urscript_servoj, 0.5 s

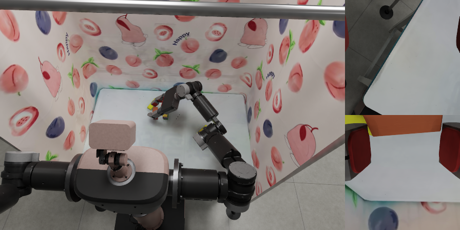R joints -34 108 -126 42 46 -67 -49, 549 1 60, 15 61 -77, -98 18 -5, 57. L joints 65 -103 -25 -112 -16 -79 -149, 262 479 362, 58 -5 -82, 46 -80 38, 106. Camera -209 -175 1231, 53 3 -85, 6 -100 0
servoj([-0.5943, 1.8903, -2.1914, 0.7376, 0.7942, -1.1722, -0.8480]) # right
rq_move(119) # right
servoj([1.1320, -1.8053, -0.4308, -1.9519, -0.2833, -1.3841, -2.6068]) # left
rq_move(0) # left

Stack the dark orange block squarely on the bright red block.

servoj([-0.5823, 1.8897, -2.2225, 0.7028, 0.8247, -1.1472, -0.8584]) # right
rq_move(121) # right
